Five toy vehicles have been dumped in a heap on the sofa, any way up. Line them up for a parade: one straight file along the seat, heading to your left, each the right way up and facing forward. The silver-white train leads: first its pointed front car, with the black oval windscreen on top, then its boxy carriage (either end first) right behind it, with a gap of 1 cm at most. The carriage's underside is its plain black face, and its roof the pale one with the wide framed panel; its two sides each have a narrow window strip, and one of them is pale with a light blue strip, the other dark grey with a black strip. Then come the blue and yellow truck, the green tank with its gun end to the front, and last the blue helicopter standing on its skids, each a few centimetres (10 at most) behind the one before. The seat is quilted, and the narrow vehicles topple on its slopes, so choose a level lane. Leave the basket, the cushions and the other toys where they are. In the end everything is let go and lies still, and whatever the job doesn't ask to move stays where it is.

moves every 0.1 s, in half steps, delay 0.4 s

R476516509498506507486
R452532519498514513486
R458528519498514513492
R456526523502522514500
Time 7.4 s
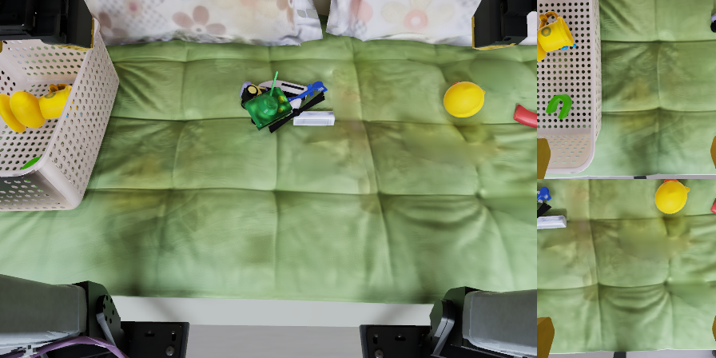C556 R574567341502588547600500496090 L436569345501589546600499500093

R455524530504528516500
R440538533503530519500
R435540535503532521500
R439540540503534521500
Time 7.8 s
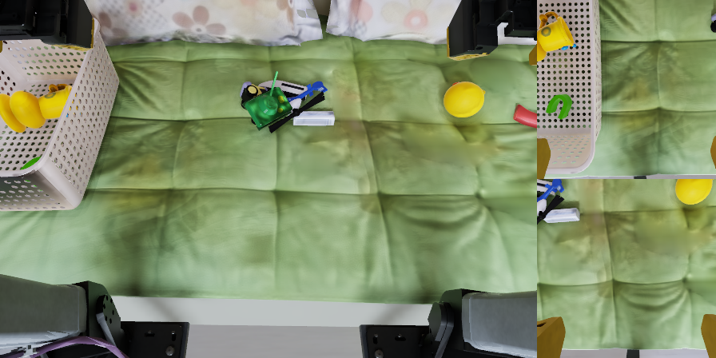C556 R566572343497590544599507492079 L436569345501589546600499500093

R439536542503536521500
R436538545503536521500
R436542545502536523500
R437542544502536523500
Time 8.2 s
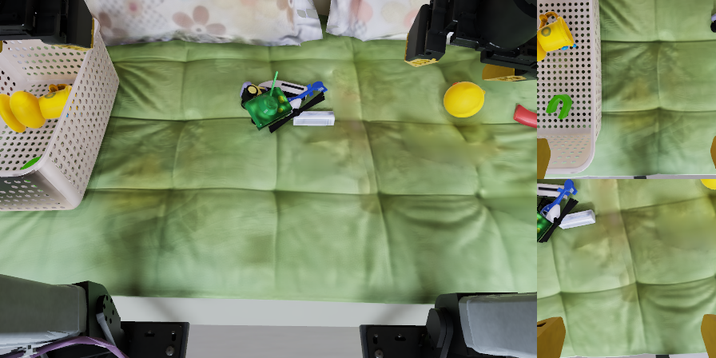C556 R554580346492590542597516483079 L436569345501589546600499500093

R436542545502536523500
R433542545503536521500
R433542545503534521500
R433544545502536523500
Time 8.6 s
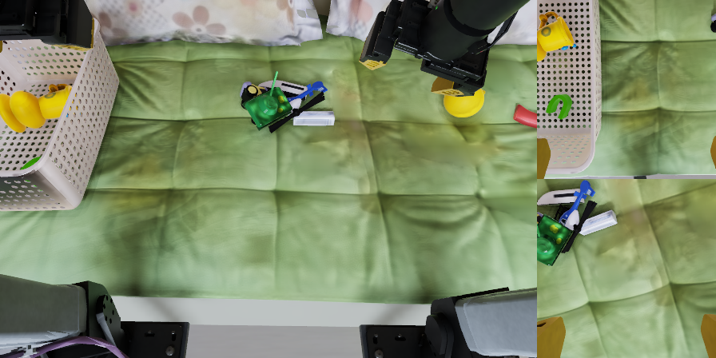C556 R543587351488590541592525470079 L436569345501589546600499500093

R433542545503536524500
R433542545502534523500
R430544545502534523500
R430544545502534523500
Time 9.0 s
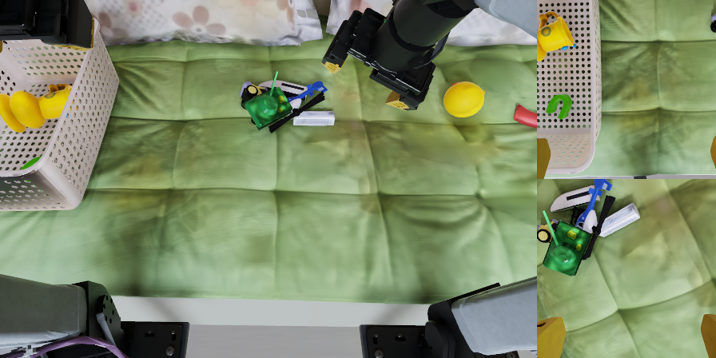C556 R533593355485590541586533460079 L436569345501589546600499500093

R430546542502534523500
R433544542502532523500
R439540540502530520500
R447536537502526517500
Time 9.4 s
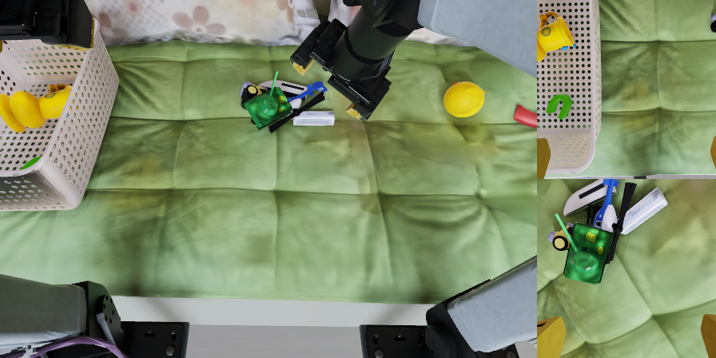C556 R520602361480589542574541447079 L436569345501589546600499500093

R456530532502524514500
R468520527502520511500
R476518524502516509500
R481516523504512507500
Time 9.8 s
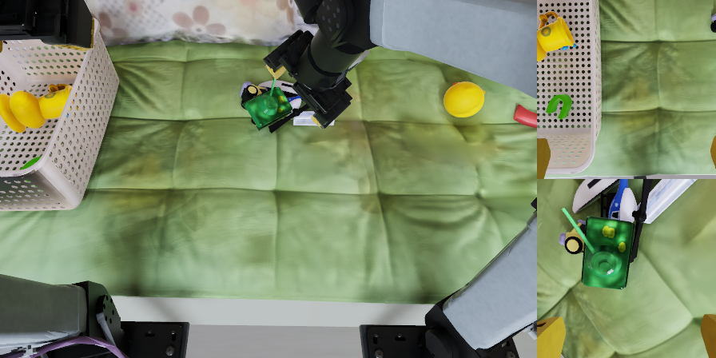C556 R511608365477588543565546440079 L436569345501589546600499500093

R482516522504510504500
R482516519503508503500
R484518515501508501500
R484516515501508501500
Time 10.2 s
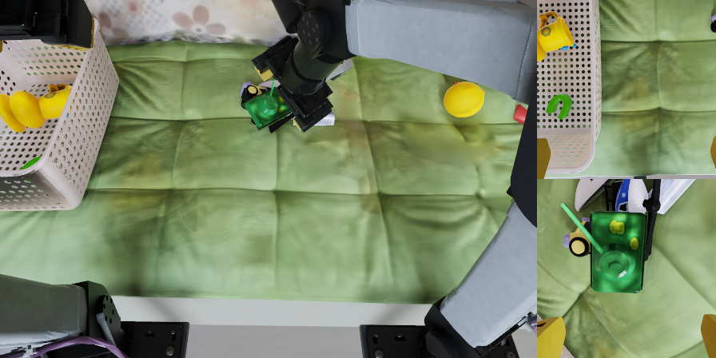C556 R507611367475587544558549435079 L436569345501589546600499500093

R485514516504508502500
R489510515504506502500
R492506512503506500500
R495506510
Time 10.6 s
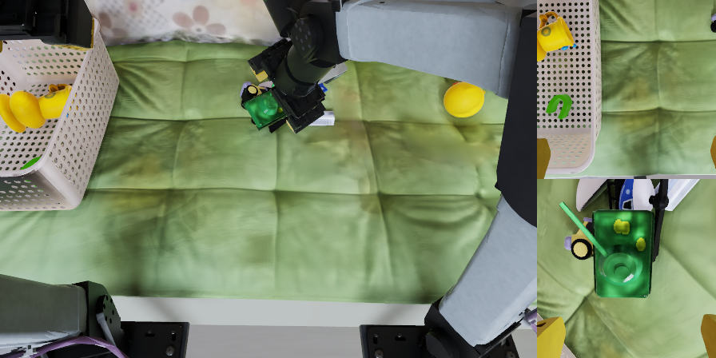C556 R505614369475586544556550434079 L436569345501589546600499500093

R497506508
R497504508
R497502508
R497500508
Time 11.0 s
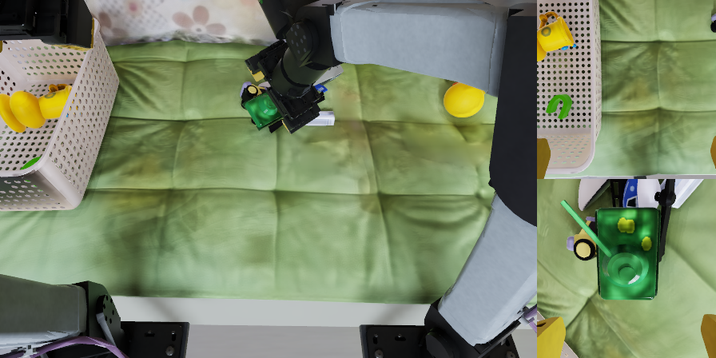C556 R504614370474586545554551433079 L436569345501589546600499500093

R497496508
R497492508
R497492506
R497494503
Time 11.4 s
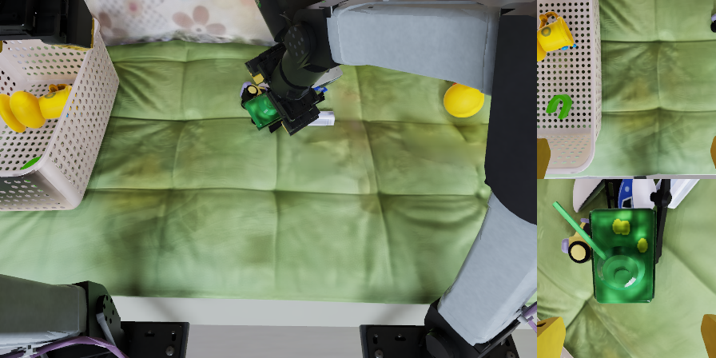C556 R504616370476586544554550432079 L436569345501589546600499500093

hold
hold
hold
R492518510
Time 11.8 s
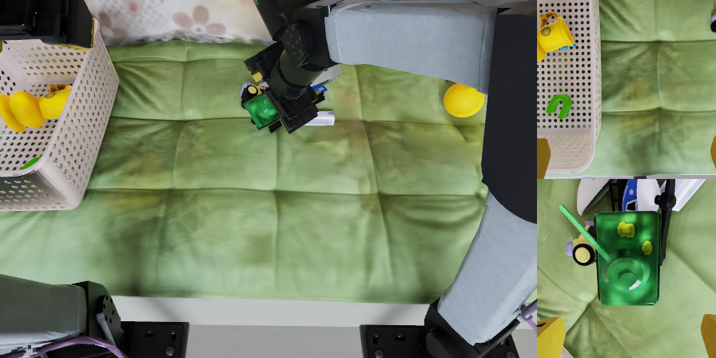C556 R503615371476586546553551433079 L436569345501589546600499500093

R484538518
R479552525
R482552525
R486536521
R489522521
R491518519
R492518518
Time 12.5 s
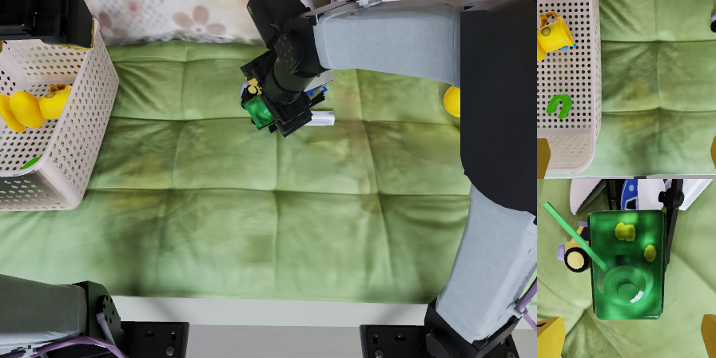C556 R501623373477587544554549432079 L436569345501589546600499500093

R494520514
R495518513
R495516513
R495516513
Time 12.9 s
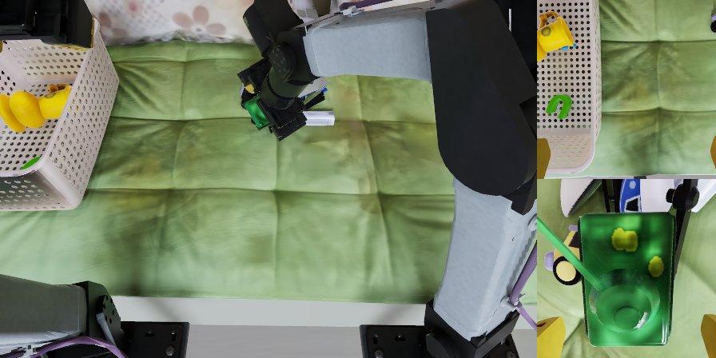C556 R499626376476586545554550432079 L436569345501589546600499500093

R497516511
R500512508
R501506504
R503502503
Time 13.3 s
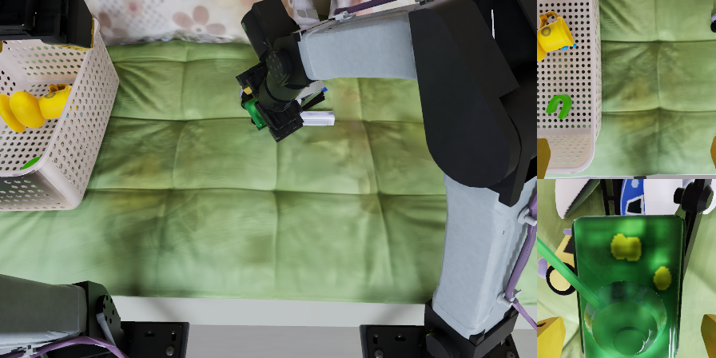C556 R499628377476586545554551433079 L436569345501589546600499500093

R503502503
R503502503499500499495
R503502503499500499495
R503504500499500499491
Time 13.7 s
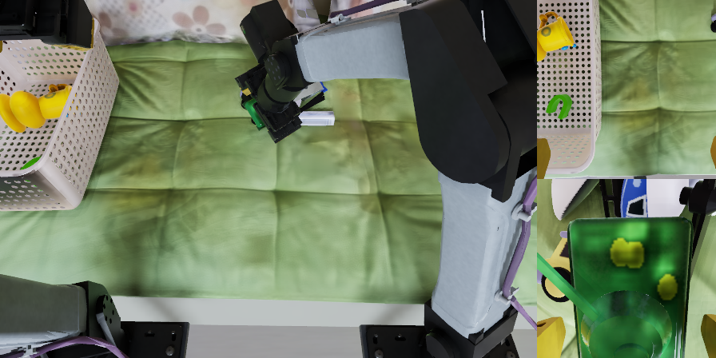C556 R498630378476586546554551433079 L436569345501589546600499500093

R504506496497500497491
R504506496497500497491
R504506496497500497491
R504506496499500499491
R504504496499500499491
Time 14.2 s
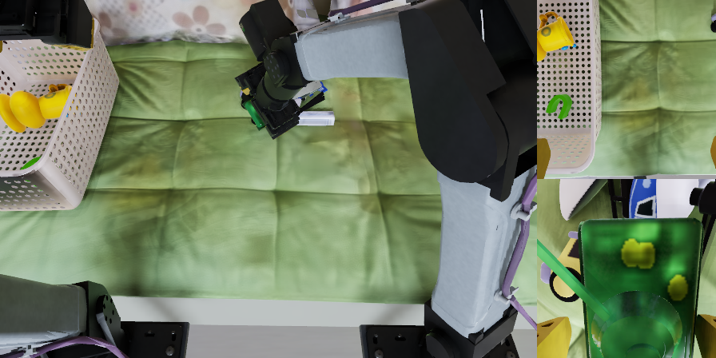C556 R498629379476585546553552433067 L436569345501589546600499500093

R502502496499500499495
R502504496499500499495
R503502497499500499495
R504502496499500499506
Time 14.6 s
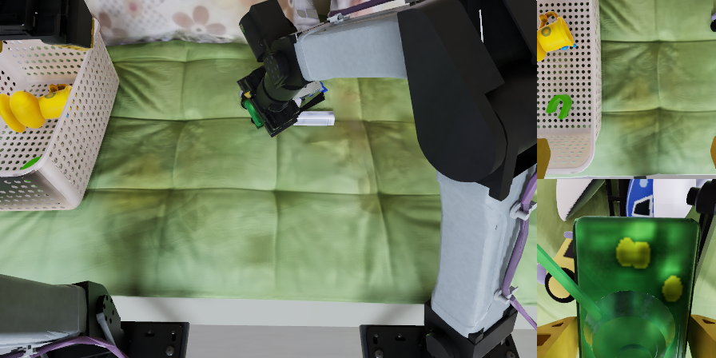C556 R498629379476585546554551433060 L436569345501589546600499500093

R503504497
R502504496
R502502496
R503502497
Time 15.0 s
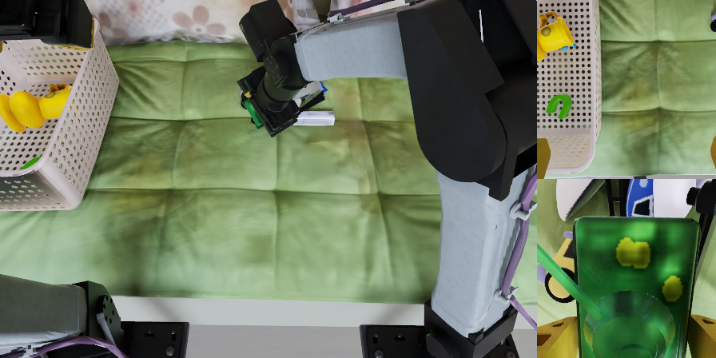C556 R498629379476585546554551433060 L436569345501589546600499500093

R503502497
R503502497
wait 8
R503478494
R506454489
R515436481503488497500 L521514514497494500480
R525420474506476495500 L541530530496490498480
R524426476510466496500 L558544542494484497489
R522440483513462499500 L557550551494478497500
R518462487514462501500 L551546553496472498500
R512472486514460501500 L550542555497470500500
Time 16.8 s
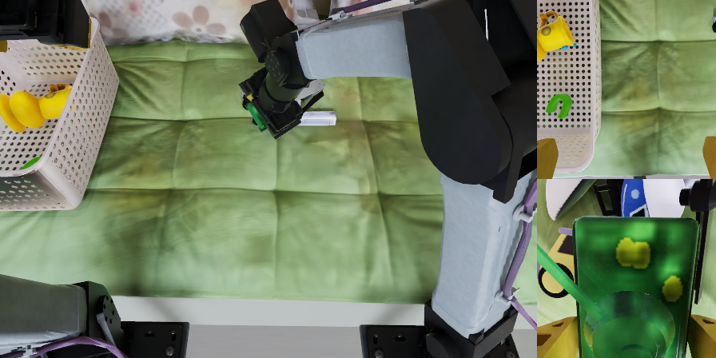C556 R501627375478588543560546435060 L441571347502589545600498499074

R506470489515458502500 L550544555497468500500
R501458499520458507500 L549544553497470500500
R500452503524458508500 L550544552499470499500
R500452506524458508500 L553542552499470499500
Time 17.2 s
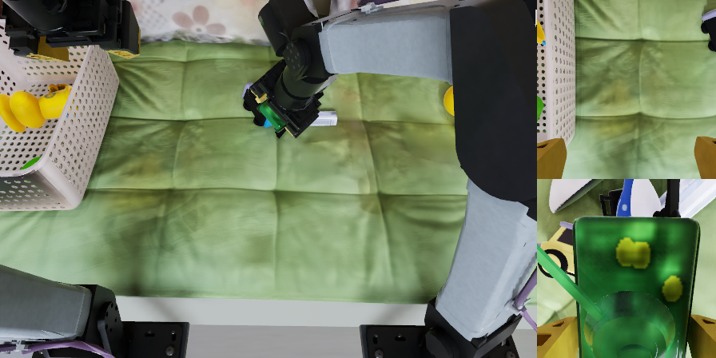C556 R507627370478589539571542444060 L450578353500592540600498505073

R497452506524460508500 L553538552499470499500
R497452508525458510500 L554536553499472499500
R498454504525458510500 L555530558501472499500
R498456504525458510500 L556526555503472500500
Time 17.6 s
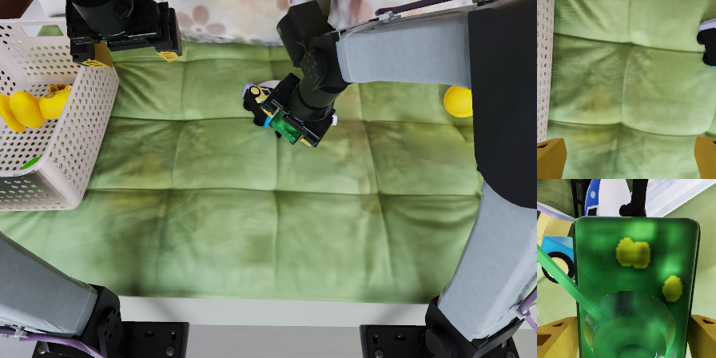C556 R512629366475590535582539458060 L460587360497593535599498516073

R498456507525458510500 L557528554501474499500
R498456507525456510500 L557532554501474499500
R498456507525458510500 L554534551500474500500
R498456504527458508500 L557536551499474501500
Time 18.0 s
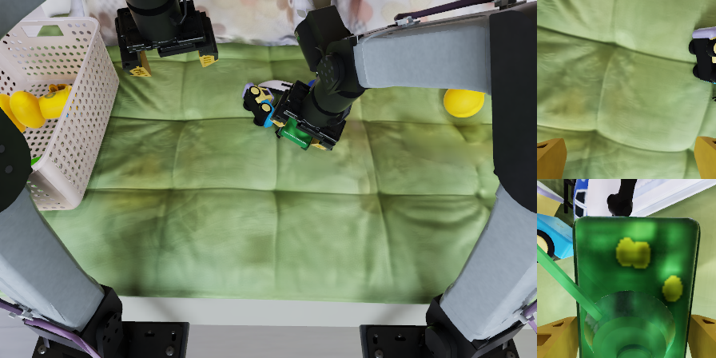C556 R516630363471590532590537475060 L471595368493595530596498527073

R497458503525456507500 L559536549497474500500
R499458501524458508500 L555538542496476501500
R501460501524458508500 L551542535491476502500
R504464496521458508500 L548546526488476505500
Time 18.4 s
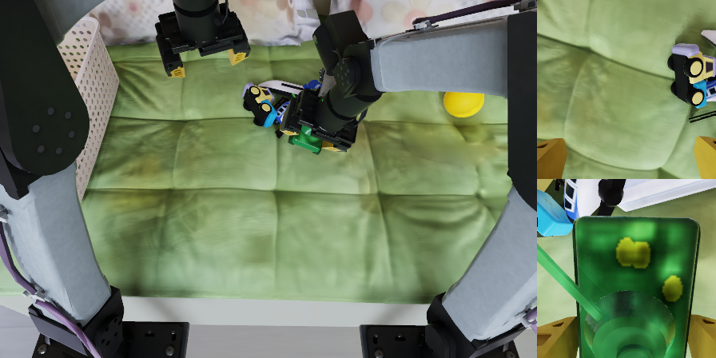C556 R519630361468590529593536491060 L480601375492596528594497535073

R503466494520458507500 L546548523486476505500
R506468489520452504500 L535556514484478506500
R511470485520446504500 L524560508484480509500
R515472481521442502500 L506546492484486509500
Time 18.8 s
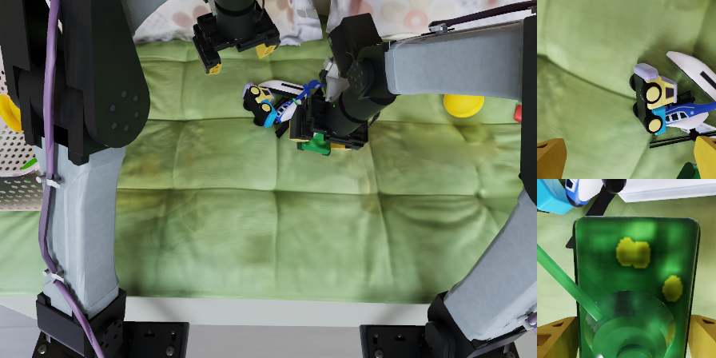C556 R523631359465590527594534509060 L491607386493596529590493544073

R517474480521440502500 L495528483487490509500
R515476475521440502500 L488512475490494509500
R515476475520438501500 L490504480491496508500
R515476475520438501500 L490504480492498510500
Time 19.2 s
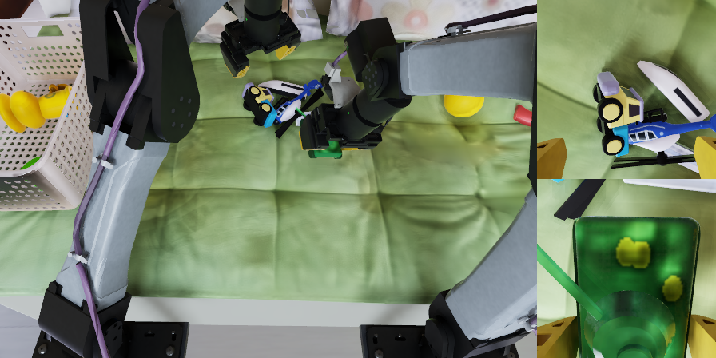C556 R528632356464590523591529530060 L499615392492596525586494551073

R517476477520438501500 L490502480492498510500
R515478475520440504500 L492504483494498508500
R517480474518440502500 L495504488494500505500
R515480472518440502500 L496504496
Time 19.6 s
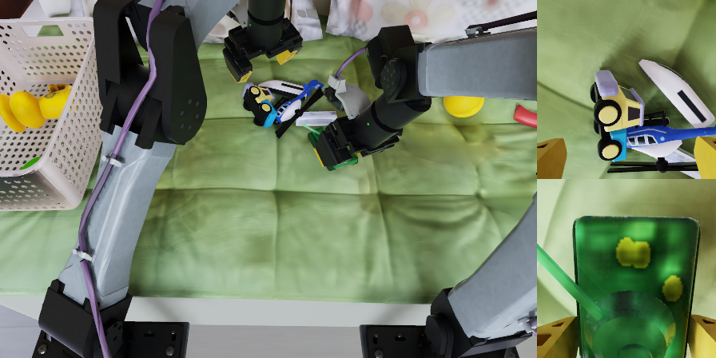C556 R534633351463592516579522557060 L498616391490597523584496553073

R517480474518440502500 L496504498
R518482473518440502500 L497508500
R520482471518442502500 L497506500
R520484471517442501500 L499506501
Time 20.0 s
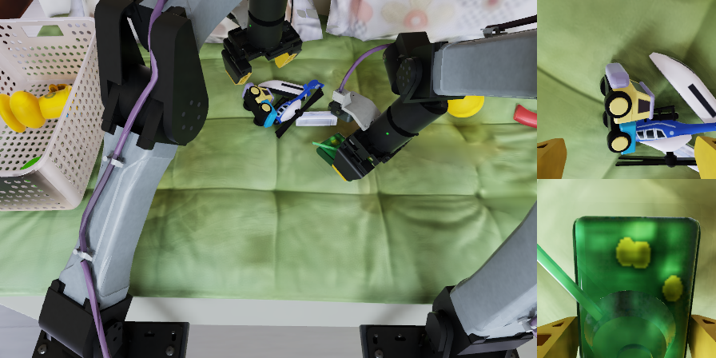C556 R540635348464593511564516575060 L498616389488597521584499554073

R521484473517442501500 L499504501
R524486473516442499500
R528488472516442496500
R527496470514446495500
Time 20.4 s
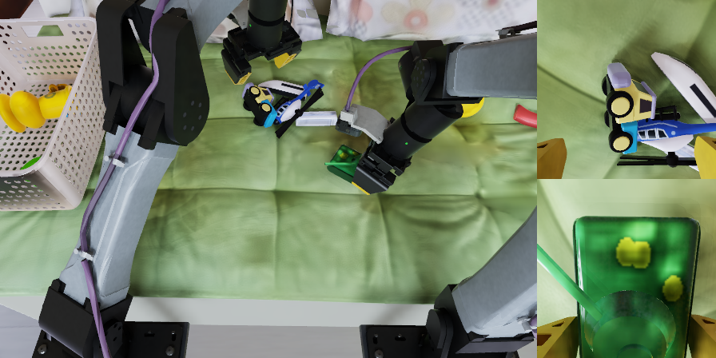C556 R546636343465594505539510592060 L497616389487597520584500554073

R522500474513452496500
R515498481511462501500
R506500489510474502500
R499502496507484505500
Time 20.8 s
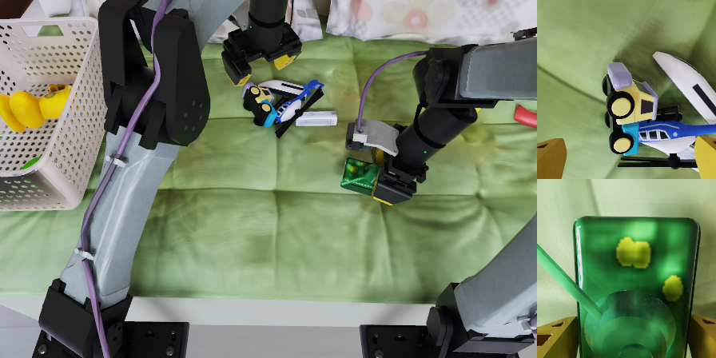C556 R551637340468595501517504599060 L497617389487597520584500554073

R496504498507492505500
R495506507508496506500
R495508510508498506500
R495508513507498507500
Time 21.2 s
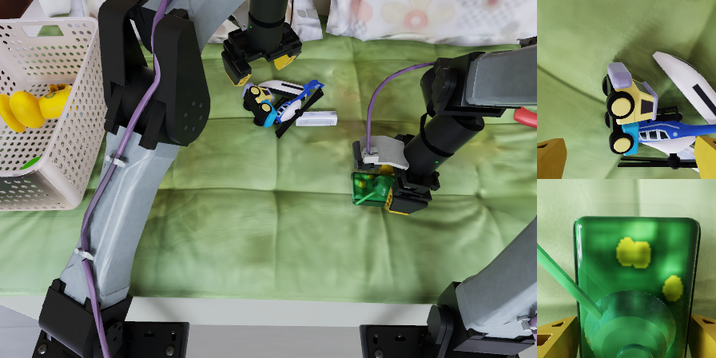C556 R554640336471596498500502600060 L497617389487597520584500554073

R495508513505500506500
R495506510504500507500
R494504508504500507500
R493500507504502507500
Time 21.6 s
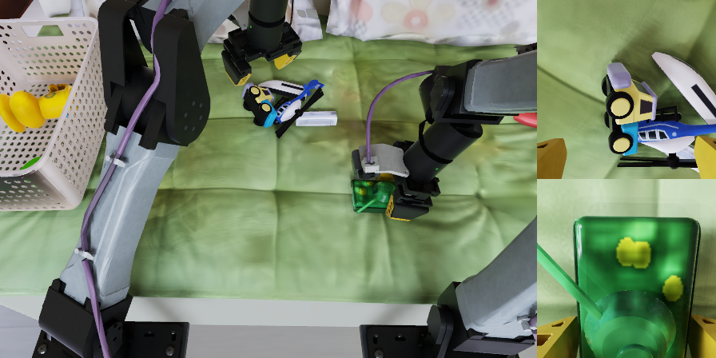C556 R554642335471596499498501600060 L497617389487597520584500554073

R493498507503502506500
R493498507501502507500
R491496508501502507500
R491496508501502507500
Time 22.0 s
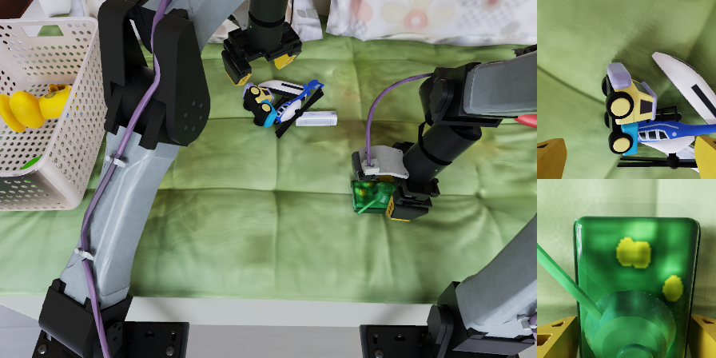C556 R554643336472596499497500600060 L497617389487597520584500554073

R491496508503502506500
R491494508504502507500
R494494508503502506500
R496496504
R497496503
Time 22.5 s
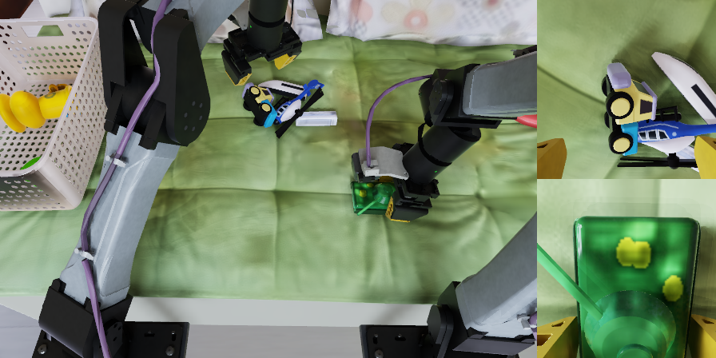C556 R554643336471596499497500600060 L497617389487597520585500553073

R498498504
hold
hold
hold
